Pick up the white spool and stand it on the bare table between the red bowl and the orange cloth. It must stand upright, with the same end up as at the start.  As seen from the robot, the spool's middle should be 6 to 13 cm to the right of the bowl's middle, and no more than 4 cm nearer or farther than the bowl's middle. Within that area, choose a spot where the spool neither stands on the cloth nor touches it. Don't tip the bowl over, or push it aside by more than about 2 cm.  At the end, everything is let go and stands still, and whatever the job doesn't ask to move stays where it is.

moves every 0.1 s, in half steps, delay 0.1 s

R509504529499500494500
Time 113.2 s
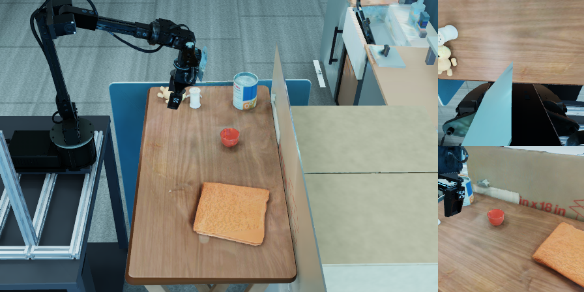C541 R480693510477597507497492600050

R514510556498500490500
R510508547499496494500
R510512547497494497500
R517516560497498495500
R520520571499496494500
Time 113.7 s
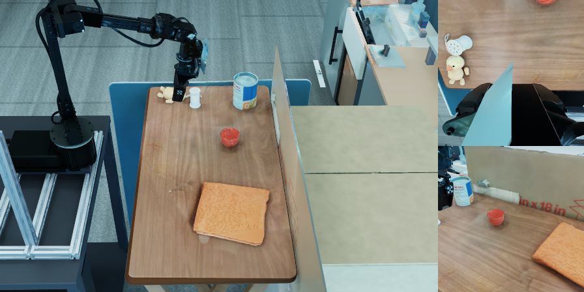C541 R483695520483598505500495600050

R509516549499494496500
R510520545497496497500
R516524556496498493500
R515528560497496495500
R505518542
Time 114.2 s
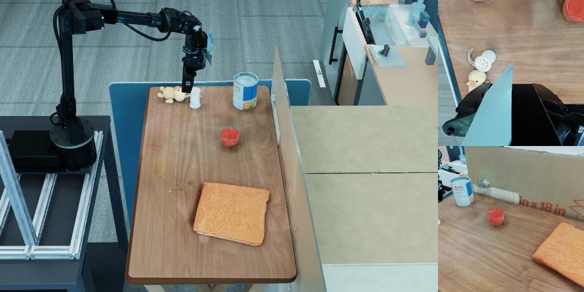C541 R488699533490599503499497600050

R506520531499496496500
R509520529499498494500
R505522528497498497500
R504518524497498497500
R503516520
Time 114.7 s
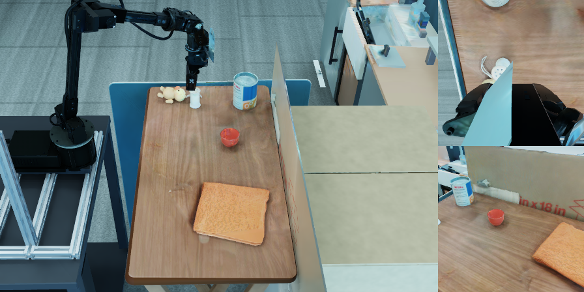C541 R490703541494600502498498600050

R501510512
R500512508498498499500
R502514510499498494500
R501518510497498495500
R499518511497498497500
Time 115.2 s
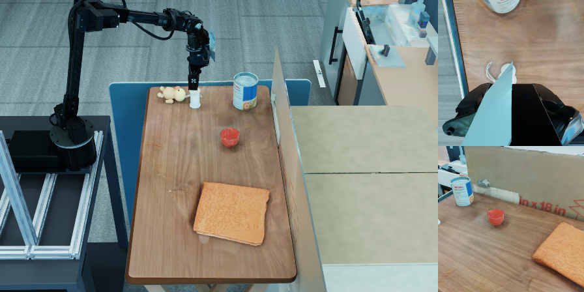C541 R491705543499600501499499600050

R496518507498496499500
R495512503
R496508501
R496508499
R498506499
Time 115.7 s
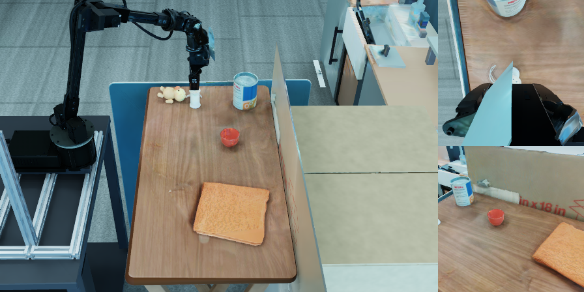C541 R492706545502600501498499600050

R496506499
R498506499
R498504499
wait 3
R501520498
R502538493
R500548494
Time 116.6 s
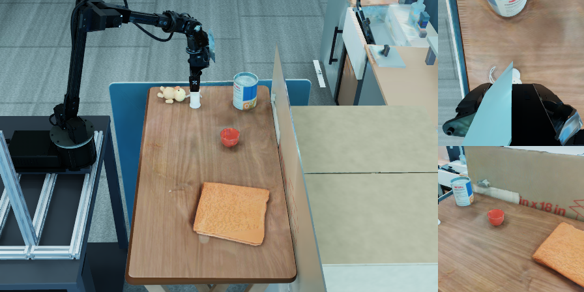C541 R492709545502600501498499600050

R501546496
R501536496
R501528496
R501516498498500500465
R500504498498500500465
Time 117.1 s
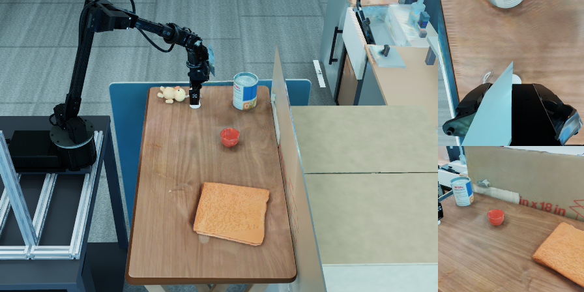C541 R491718545501600501497499600043

R500500498500502500479
R501500498500502500488
R501498498500500500488
R501500498500500500488
R501482498
R501466498
R503444495
R507422494
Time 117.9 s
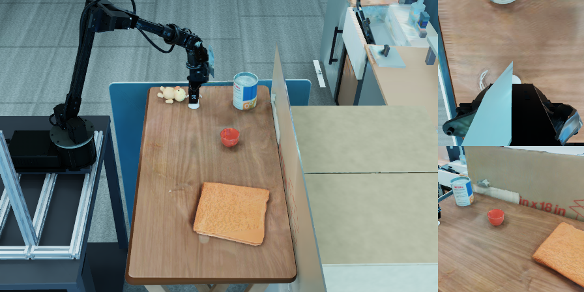C541 R490717543497600497497503600028

R513420493505500495490
R516432490505500495490
R513458493
R510474499505500495490
R507482502
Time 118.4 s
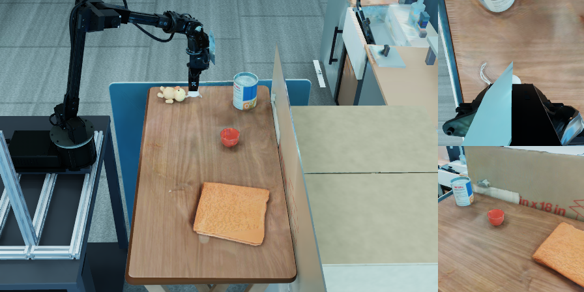C541 R491707541498600498497502600028

R505484503
R507484502
R505484503
R504488501
R504490501
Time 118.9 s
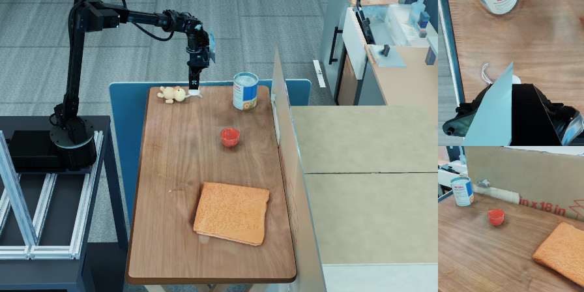C541 R491705542500600499497501600028

hold
hold
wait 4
R508498475
R516496450
R524496432
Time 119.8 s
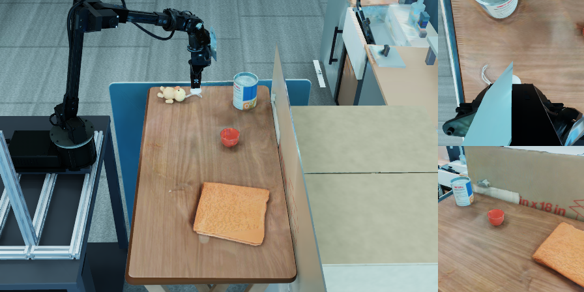C541 R493703540501600500495500600028

R522500426
R517504430
R518504431
R519504429
R518506427
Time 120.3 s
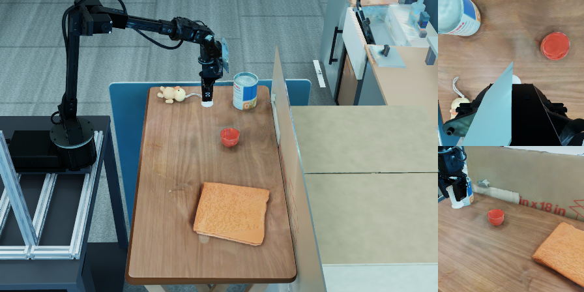C541 R501702523502600500495500600028

R518508427
R519508429
R519510431
R521512430
R521518429499504504490
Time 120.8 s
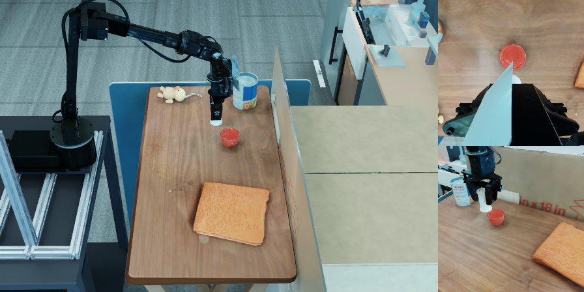C541 R506701505503600500495501600028

R522516432
R520530435499504504490
R520536435
R518532450
R515544461
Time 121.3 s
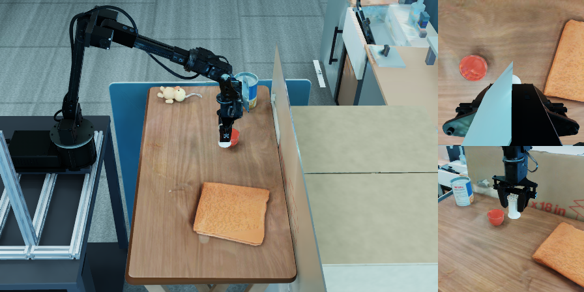C541 R511704488501600499497501600028

R516558465
R509564477
R501564487
R500550498
R497542503
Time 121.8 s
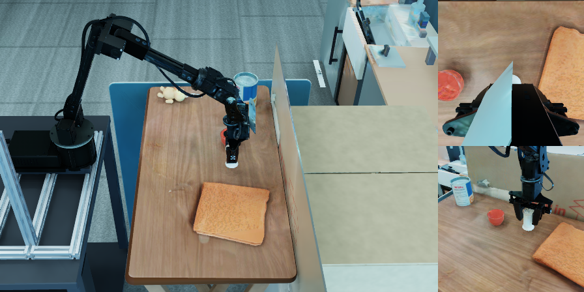C541 R515713482503600499498501600028

R492536502501498506490
R492530502501498506490
R492524502501500504523
R490522501501500504523
R490520502501500504515
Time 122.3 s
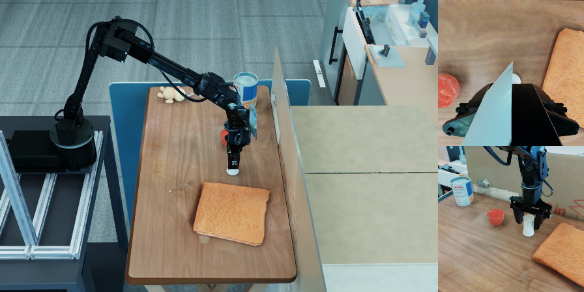C541 R516716482503600499496501600041

R492518500
R494516501
R492518502
R494514501
R496488501
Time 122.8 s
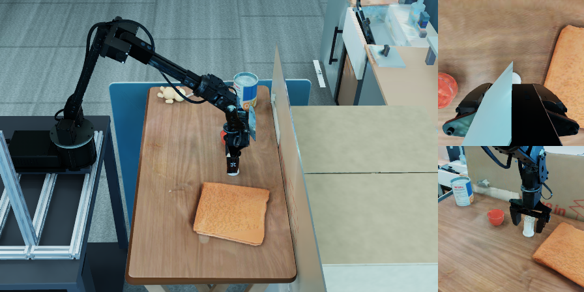C541 R515718482502600499496501600049

R498466500
R494438501
R490416501
R492410500
R491420498499500494500
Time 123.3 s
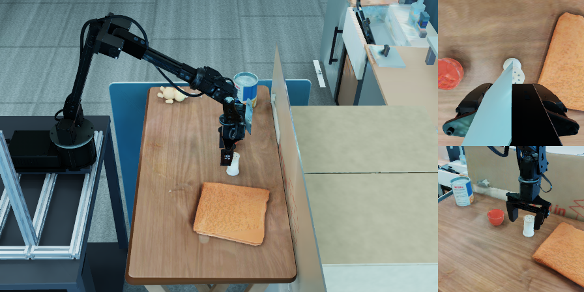C541 R511710482497600499497501600049

R494450500
R502474500
R505484497
R503486497
R504486499
R504486499
R503488497
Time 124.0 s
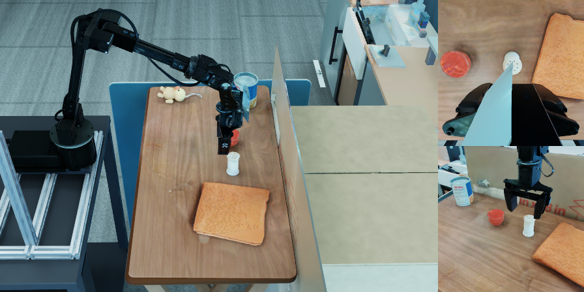C541 R510704482498600499497501600049

R502492500
hold
hold
hold
hold
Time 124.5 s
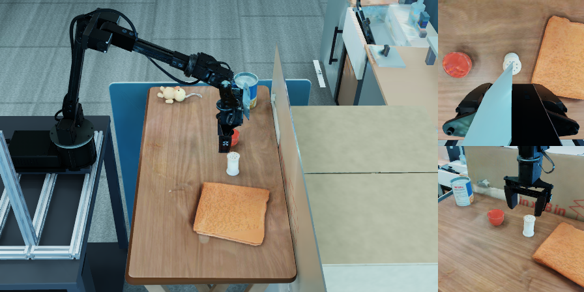C541 R510702482499600499497501600049

hold
hold
hold
hold
hold
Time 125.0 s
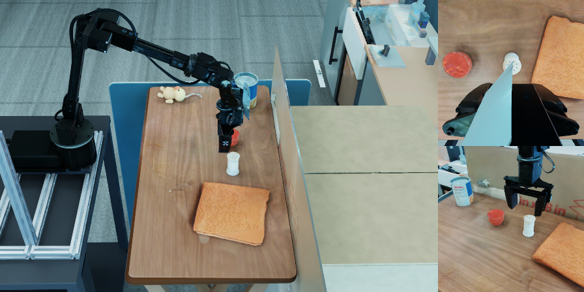C541 R510702482499600499497501600049

hold
hold
hold
hold
hold
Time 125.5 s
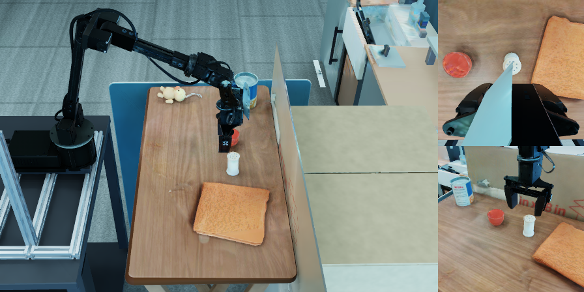C541 R510702482499600499497501600049

done
